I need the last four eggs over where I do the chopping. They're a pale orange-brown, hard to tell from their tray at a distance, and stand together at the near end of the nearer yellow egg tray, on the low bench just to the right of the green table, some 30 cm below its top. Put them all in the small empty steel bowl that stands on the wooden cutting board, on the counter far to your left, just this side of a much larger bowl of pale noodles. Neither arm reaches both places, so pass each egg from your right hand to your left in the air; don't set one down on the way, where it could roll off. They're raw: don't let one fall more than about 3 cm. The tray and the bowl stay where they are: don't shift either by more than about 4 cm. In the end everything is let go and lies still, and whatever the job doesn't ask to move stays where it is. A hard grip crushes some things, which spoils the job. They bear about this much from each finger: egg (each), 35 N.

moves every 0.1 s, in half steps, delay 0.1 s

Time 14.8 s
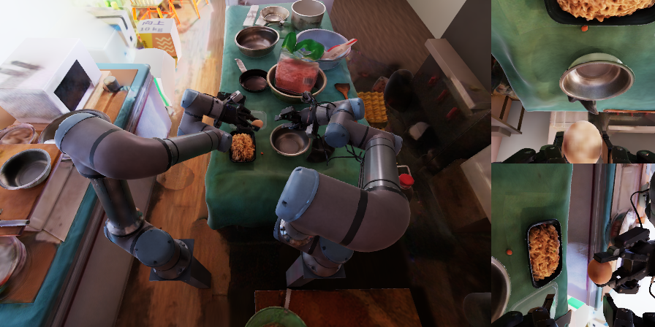C558 R534695419423556532441419501056 L508701419586551502497501600042

R722472509483524492500 L290490474492488517490
R728484516479528492500 L286492472492486519490
R731498526477530491500 L284492469492484521490
R730506530475532491500 L284492467492484521490
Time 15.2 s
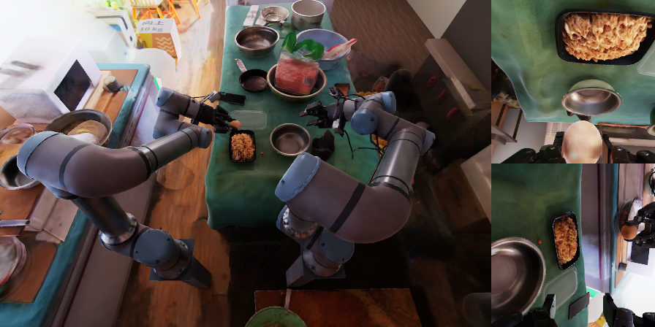C558 R560692420429561535439422513056 L483700417582557504492504600042

R731514536473534489500 L283492465489482523490
R731520540473536489500 L283492463489482525490
R730526544471538489500 L283494463489480527490
R730530546471540489500 L283492463489480527490
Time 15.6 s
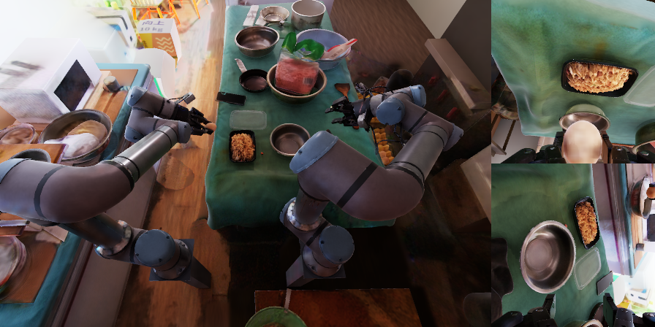C558 R591693425437568537439427531056 L454699413575566508484507598042

R730534546469542488500 L283492463489480529490
R730536548469544488500 L283492461489478529490
R730540548467544486500 L283492461486478531490
R728542548467544486500 L283492461486478531490
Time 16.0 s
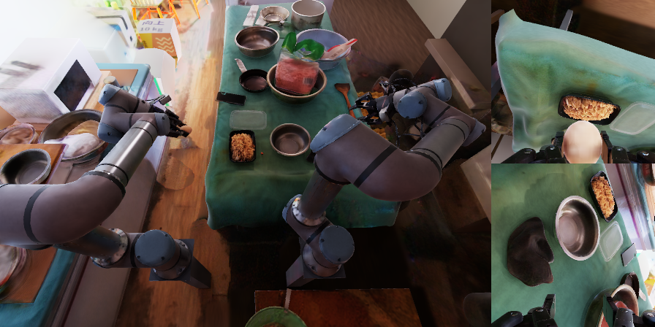C558 R615697430446575538442434548056 L432699410567574510475509596042

R728548550467544486500 L283492461486478533490
R726552550467544486500 L283492461486478533490
R724562552467544486500 L283494461486478533490
R719568553467544486500 L281494461486478533490
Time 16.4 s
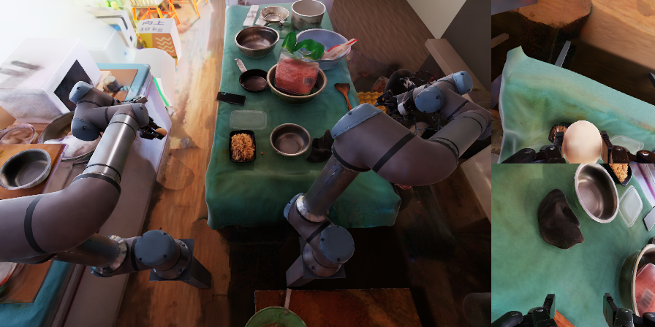C558 R645703437459584536450447568056 L403698405554583511464511593042

R715582557467544486500 L281496463486478533490
R709592558467544488500 L281496463486476533490
R698608561469544488500 L281498463486476531490
R690622564469542488500 L281498463486476531490
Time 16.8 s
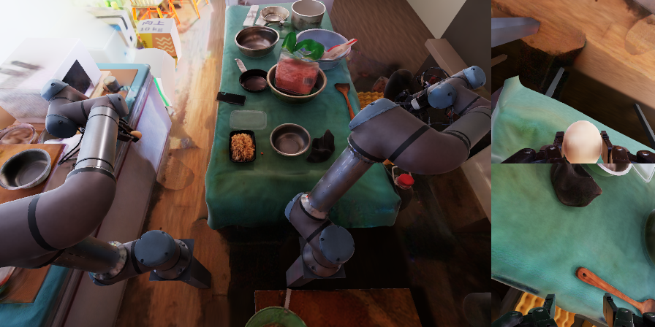C558 R668711443469590531460458581056 L380697401543590511455511589042

R674640566469542488500 L281498463486478531490
R661656569471540489500 L281498463486478531490
R639672570473538489500 L281500465486480531490
R623684570473536489500 L281500465487480529490
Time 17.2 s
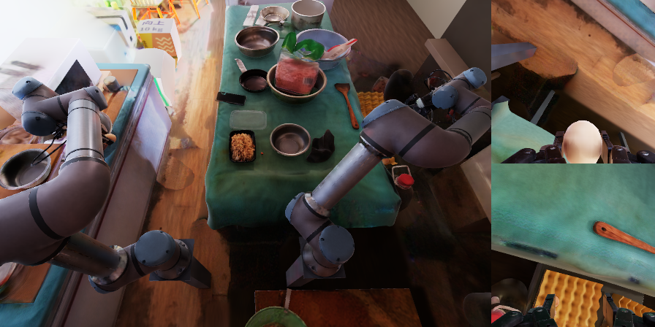C558 R692730452479595523475472593056 L351697397529595509445509583042

R603696568475532489500 L280500467487480529490
R587706566477530489500 L280500467487480527490
R572714561479528492500 L280502469489482525490
R558720557481526492500 L280502469489482525490
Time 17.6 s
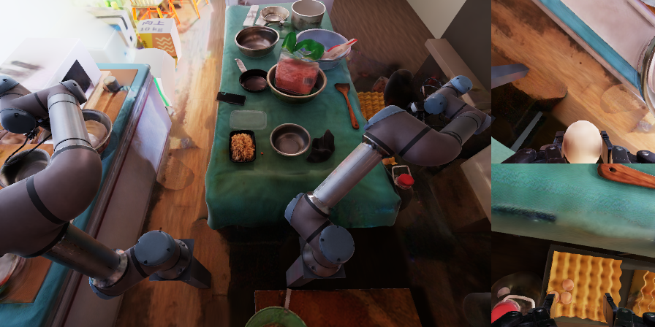C558 R703750459485598516486482597056 L328697394518598506438506578042

R545724549485520494500 L280504471489484523490
R535726546489514495500 L282504471489484523490
R524730539492510497500 L282506473492486521490
R516732534496506498500 L281506475492486519490
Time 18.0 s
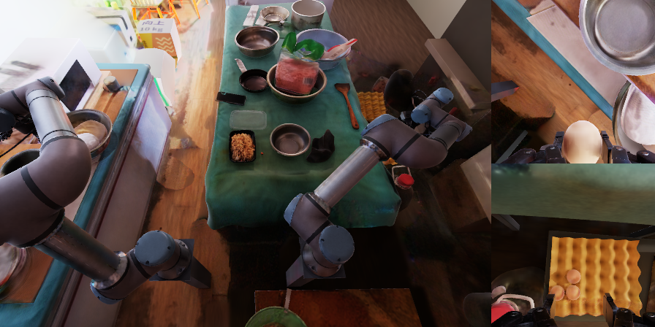C558 R710780466489599510495489599056 L299698390507600503432503573042

R507716527 L295508479494490515490
R501702522 L311508482495492511490
R498672518 L339508486497494506490
R494646513 L364508489
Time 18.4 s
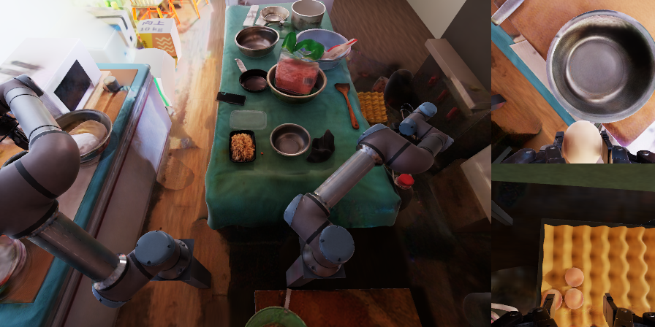C558 R711805469490599510496490599056 L275699389501600500428500570042

R495610509 L398506490
R495580506 L424506491
R496552504 L450504494
R496530502 L470502495
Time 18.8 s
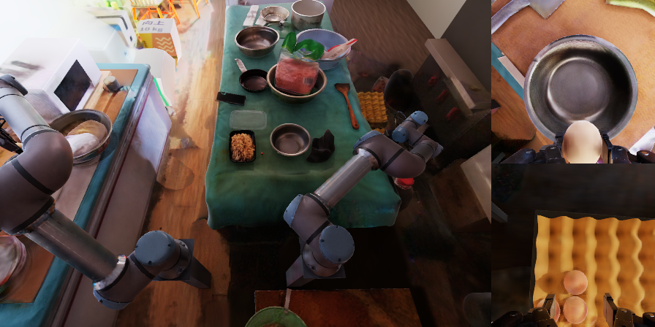C558 R711818470490599510496490599056 L263699388501600500428500569042

R498516502 L484502496
R498508502 L490500497
R498504502 L494500497
L496500498
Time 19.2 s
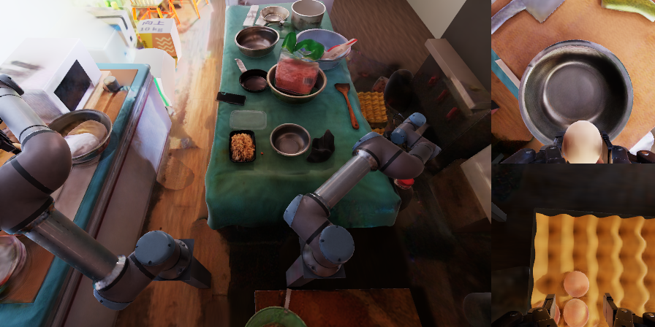C558 R711820470490599510496490599056 L261699388501600500428500569042

hold
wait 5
R500510500 L493508489
R498522500 L482516478
R496546502 L465540456
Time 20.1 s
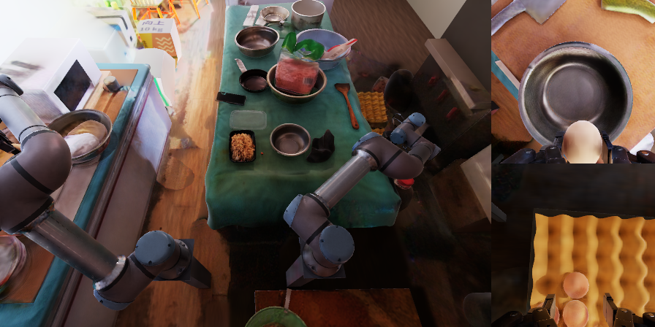C558 R711821471490599510496490599056 L261700387501600500428500569042

R494568503 L449560436
R493582505 L442588429
R491588507 L440608427
R491582507 L452620440
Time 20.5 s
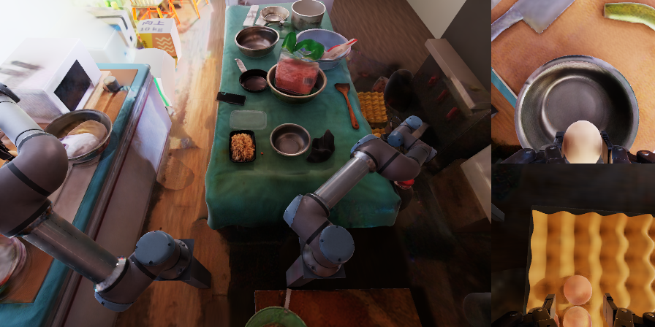C558 R710827471490599510496490599056 L255706381501600500428500569042

R493574507 L463628454
R495556506 L477618469
R498542504 L486608480
R498526504 L493584489
